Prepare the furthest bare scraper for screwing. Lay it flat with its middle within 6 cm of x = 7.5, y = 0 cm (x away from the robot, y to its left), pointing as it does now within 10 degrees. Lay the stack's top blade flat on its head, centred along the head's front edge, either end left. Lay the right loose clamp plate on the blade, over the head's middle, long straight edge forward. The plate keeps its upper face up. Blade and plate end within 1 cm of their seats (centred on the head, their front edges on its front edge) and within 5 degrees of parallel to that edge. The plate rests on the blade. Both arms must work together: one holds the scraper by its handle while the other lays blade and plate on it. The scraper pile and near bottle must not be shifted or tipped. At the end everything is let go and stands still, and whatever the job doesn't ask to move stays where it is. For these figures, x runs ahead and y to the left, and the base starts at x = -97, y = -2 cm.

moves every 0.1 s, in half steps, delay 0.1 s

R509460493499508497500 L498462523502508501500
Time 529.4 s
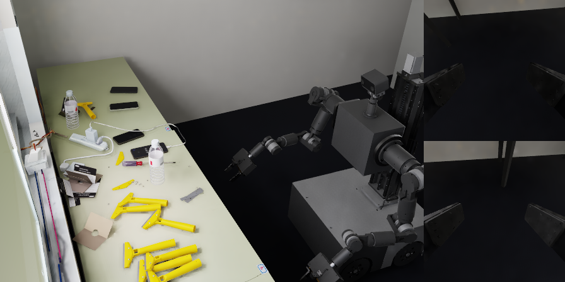C535 R528913752429567478471500596086e643874795 L607928563431568474467502594086e726877600 E500517

R515414488499516496500 L492416546504516501500
R516402484501518496500e461488478 L494406553504518501500
R516404484501518496500e452482481 L495408551504518501500
R515404486501518496500 L493408551504518501500
R516402484499518496500 L483414549504516501500
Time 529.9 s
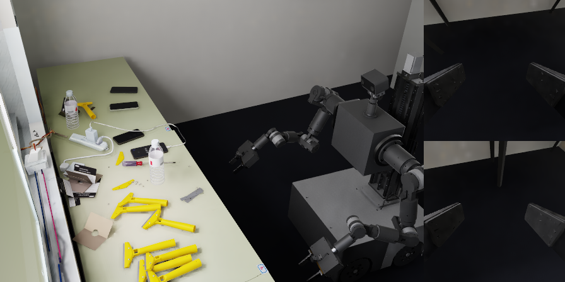C535 R534891749431572490489503599086e636870788 L607905577429569488482499598086e725873590 E500517

R508442490501510498500 L496444530501510503500
R507438492500510500500 L519452519503508497500e463222138
R506452496500508500500e473476493 L502450526502508501500e437238146
R505440491500510500500e468460489 L526446522500514494500e414196207
R515414488499516496500 L538438518501518490500e428210305
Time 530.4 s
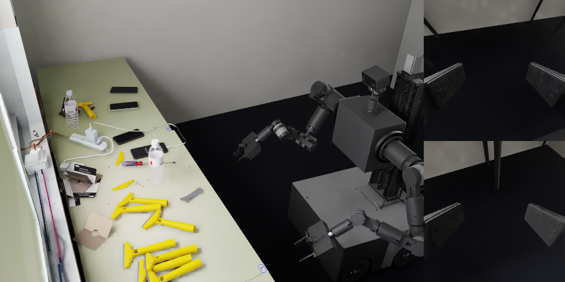C535 R538877746434575498500503600086e629861780 L601890589425566498493495600086e718851561 E500517

R505436491501510498500 L541458493499508491500e465310407
R507438492501510498500 L503444510500512500500
R505454498500508500500e488448504 L498452531502508501500
R507438492500510500500e478436501 L495440534504510501500
R506452496501508498500 L500452530503508499500
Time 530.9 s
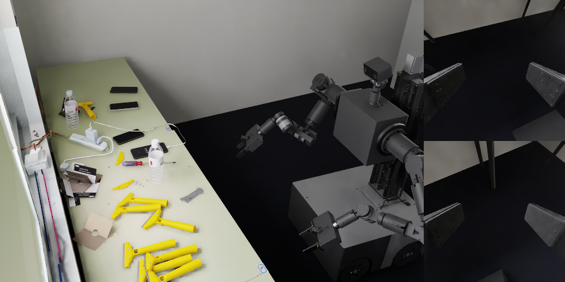C535 R542862744438578505512503599086e625846775 L605878593428569505503495600086e710816542 E500517

R505436491501510498500 L495440534504512501500
R506454496501508498500 L498450531502510501500
R507438492498510499500e480436495 L496442535504512501500
R504452495500508500500e483442507 L500450530502508501500
R505438493503508499500 L495438534504510501500
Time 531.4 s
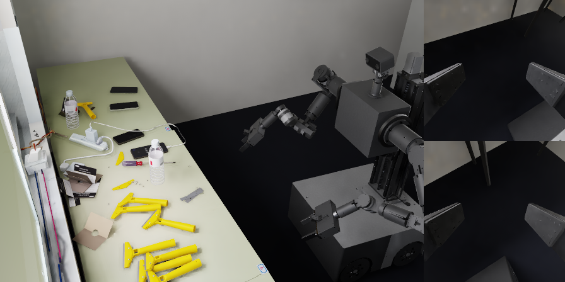C535 R543847739438578508519505598086e622831772 L605865599428568511510495599086e709805543 E500517

R505454498501508498500 L496448530504508501500
R506438489498510499500 L496442535506510502500
R506454496501508498500e485444501 L500452530502508501500
R508438490501510498500e475432498 L496440535504512499500
R505454498501508498500 L498450529502508501500
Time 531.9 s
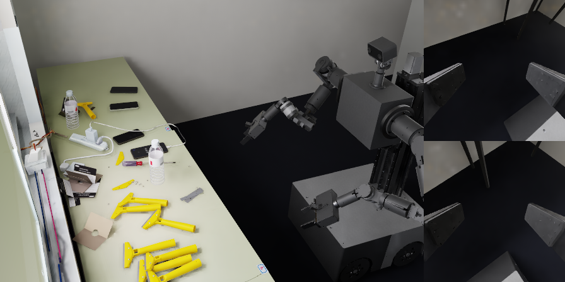C535 R547836738443581514528503596086e620818769 L605855606430569518518492598086e708796544 E500517

R505438491498510499500 L495438534504510501500
R504456495501508498500 L500452532503508499500
R506438489501508498500e480434491 L495438534504510501500
R506454496500508500500e480444504 L500450530504508501500
R505438491498510499500 L496438535504510501500
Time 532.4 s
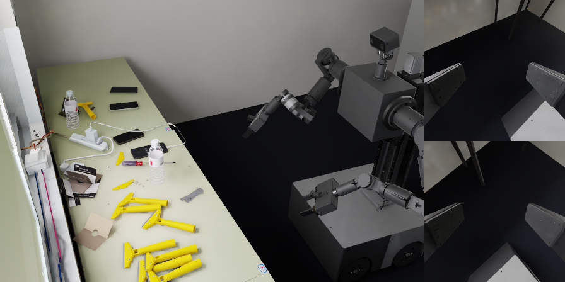C535 R550822735447583518537503593086e616801765 L604841613431568525527491596086e705786546 E500517

R506456496499508497500 L498452529502510501500
R506438489501510498500 L496438535504510499500
R504456495501508498500e484444497 L498450529504508501500
R506440487498508499500e480432495 L498434535503508503500
R515416488499516496500 L494416553506520500500
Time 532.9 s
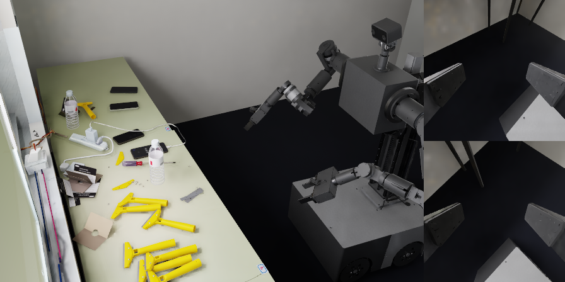C535 R553811733452585523545502589086e614787761 L604830620434568532534490593086e702777547 E500517

R506440489499510497500 L498436535502510501500
R508442488499510497500 L501436534502508501500
R515414486499516496500 L499412552504516501500
R506438489498510499500e483428494 L497428539504512501500
R497482497e486468516 L501460522
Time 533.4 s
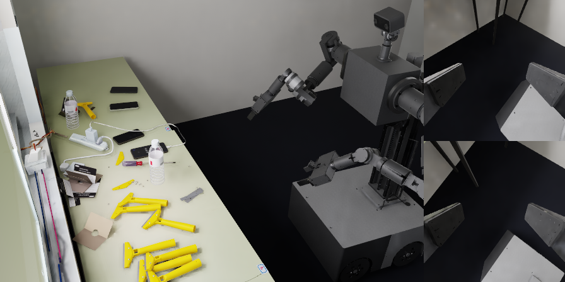C535 R557793729459587528556500583086e612769755 L603813630438567541546488588086e697766549 E500517

R494498504 L501474515502504501500
R495498502 L499478515
R493498502 L497480514
R494498500 L500480513501504503500
Re487488512 L500480513
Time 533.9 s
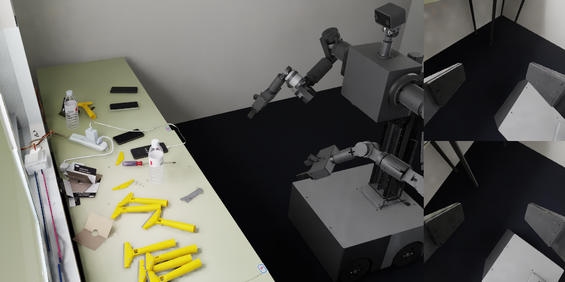C535 R557792730459587528557500582086e610765757 L603809633440567543548487587086e696762550 E500517

Re486488516 L501482511
L499482510502502501500
L499484510
L501486511504504501500
L501484511
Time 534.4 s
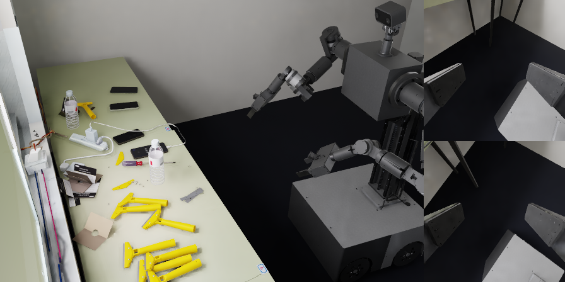C535 R557792730459587528557500582086e609763759 L603806635440567544549487586086e695761550 E500517

L499486508
Re487490512 L499486508
Re485488514 L499486508
L499486508
L501486509502504501500
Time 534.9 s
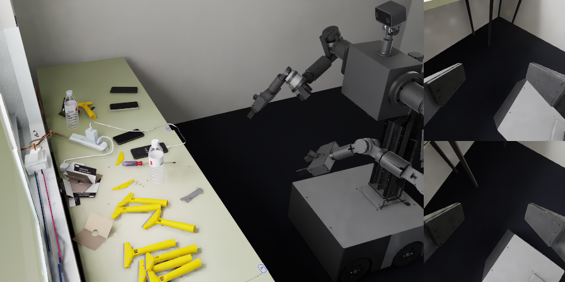C535 R557792730459587528557500582086e608762760 L603805635441567545550486586086e694760550 E500517

L501486511
L499486510
L499486508
L499486508
L499486508
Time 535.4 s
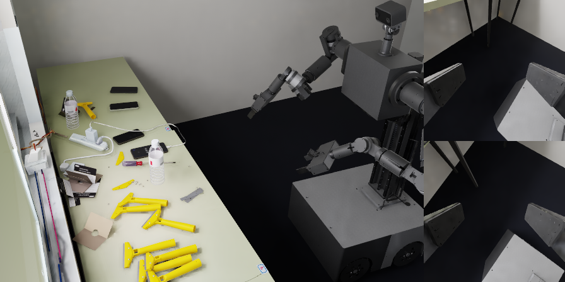C535 R557792730459587528557500582086e608762761 L603803636441567546551486585086e694759550 E500517

Re491492507 L502490507
Re489492507 L502490507
L500492506
L500490506
L500492506
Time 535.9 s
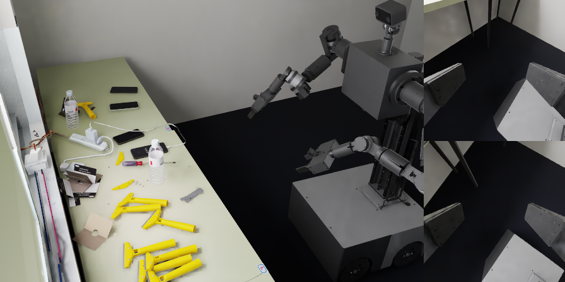C535 R557792730459587528557500582086e607761762 L603802636441567546551486585086e693758550 E500517

L501494504
L499496502
hold
hold
B505499504
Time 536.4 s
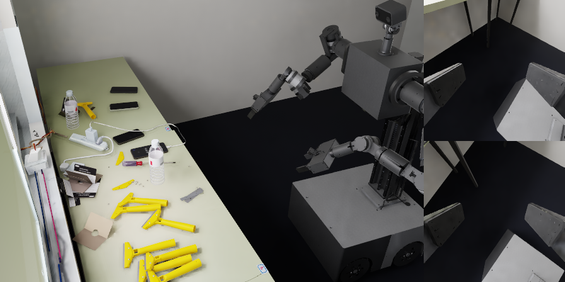C535 R557792730459587528557500582086e606761761 L603802637441566546551486585086e693758550 E500517

B510497508
B514496511
B518495513
B519495513
B519495514
B519495514
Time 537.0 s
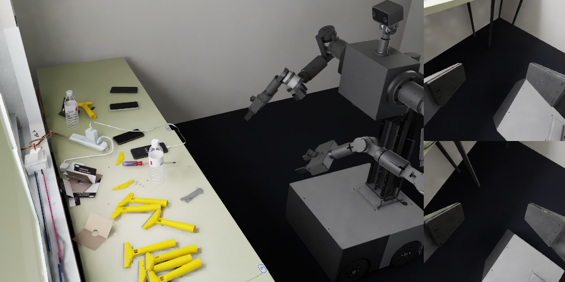C535 R551792725459587527555500584086e600761758 L600802633440566545549486586086e693758550 E500517

B519495514
B519494514
B519494514
B519494514
B519494514
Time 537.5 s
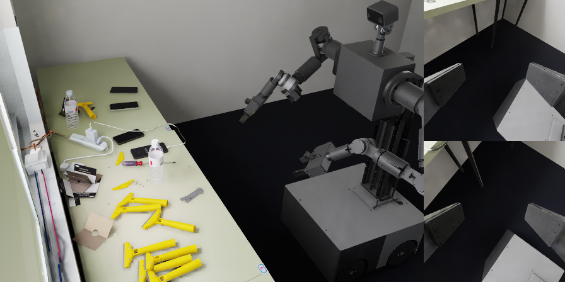C535 R545792719458587526552500586086e592761754 L596802629439566543546486588086e692758548 E500517

B519495514
B519495514
B519495514
B519494514
B519494514
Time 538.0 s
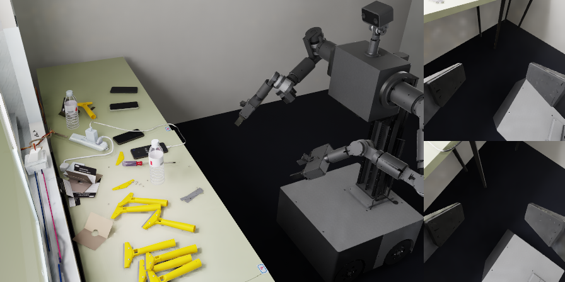C535 R539792713457587524549500587086e586761749 L593802625437566541543486589086e691758547 E500517

B519494515
B519494515
B519495514
B519495514
B519495514
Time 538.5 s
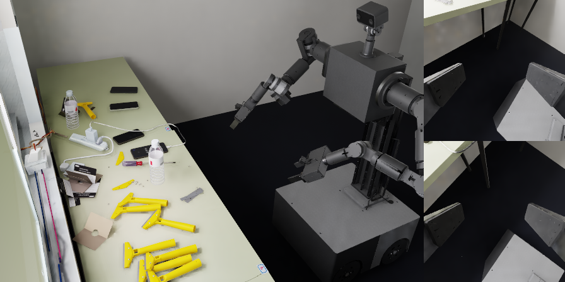C535 R532792706456587523546500589086e577761744 L590802619436566538540486591086e691758546 E500517

B519494514
B519494514
B519494514
B519494514
B519494515
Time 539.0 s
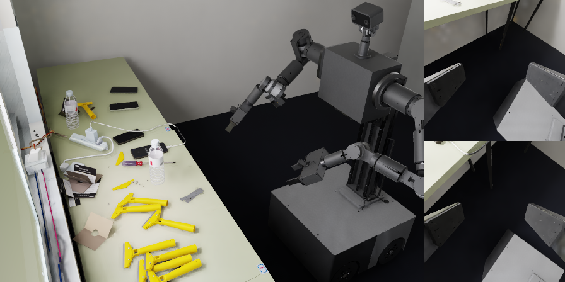C535 R526792700455587521543500590086e571761739 L587802615435566536537486592086e690758545 E500517

B519494515
B519495514
B519495514
B519495514
B519494514
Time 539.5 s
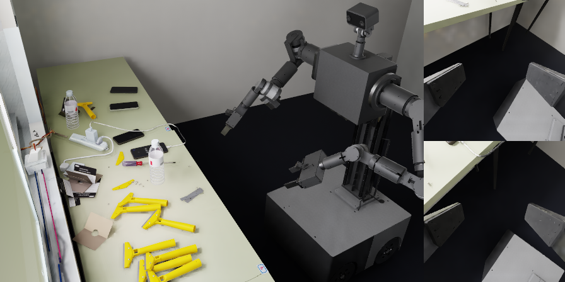C535 R520792692455587520539500592086e563761733 L584802610433566534533486593086e689758543 E500517

B519494514
B519494514
B519494514
B519494514
B518494514
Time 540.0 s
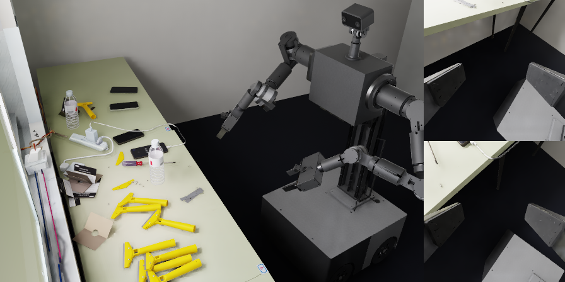C535 R515792685454587518537500593086e556761728 L581802605432566532530486594086e689758542 E500517

B518494514
B518495514
B519495515
B519495515
B519495514
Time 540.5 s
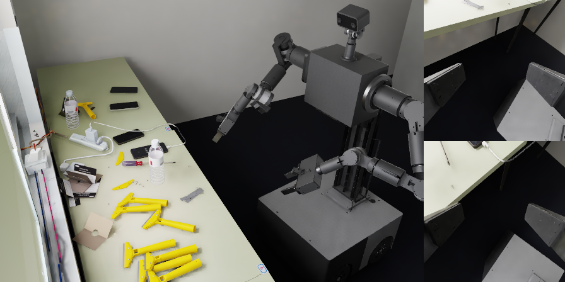C535 R509792677453587516533500594086e549761722 L578802600431566529527486595086e688758541 E500517

B519495514
B519495514
B519495514
B519495515
B519495514
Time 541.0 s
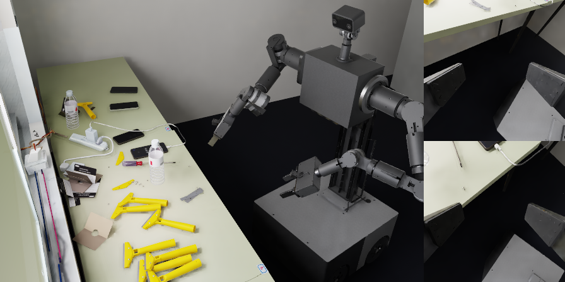C535 R504792671453587515530500595086e543761716 L576802595430566527524486596086e688758540 E500517

B519496514
B519496514
B519496514
B519496514
B520496515
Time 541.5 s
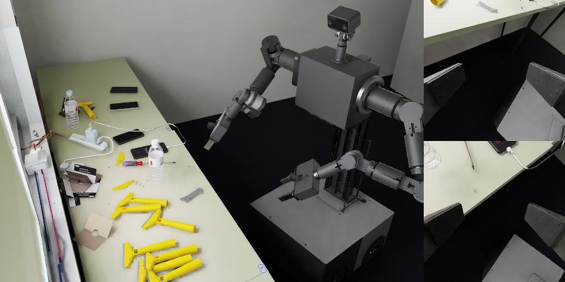C535 R499792663452587513527500596086e536761709 L573802590429566524520486597086e687758539 E500517

B520496515
B520497514
B520497514
B519497514
B519496514
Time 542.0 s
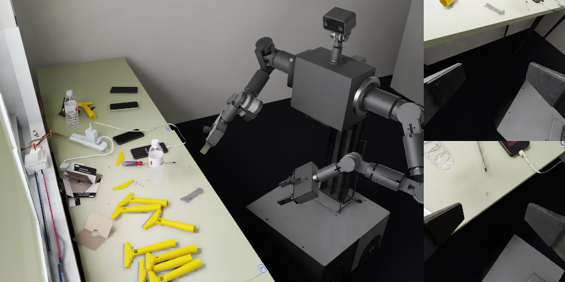C535 R495792655452587512524500597086e530761703 L571802585429566522517486598086e687758537 E500517

B519496514
B519496514
B520496514
B520496514
B520497514
